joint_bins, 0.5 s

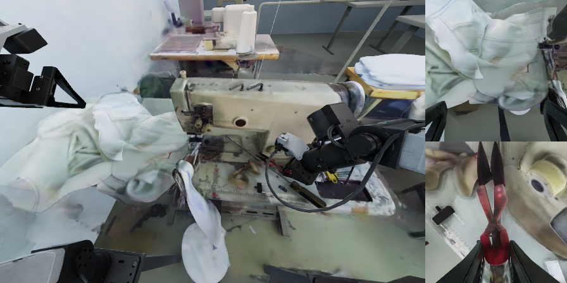R joints 16 85 50 -37 -11 -30, 283 -194 70, 24 27 -93, 74 -67 0, 28. L joints 13 76 99 -84 7 12, 271 354 322, 49 -1 -87, 0 -100 1, 98. Camera 61 5 476, 62 9 -78, 9 -100 -5

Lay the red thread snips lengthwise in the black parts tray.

78 127 128 105 109 49 56 128 128 128 128 128 128 255
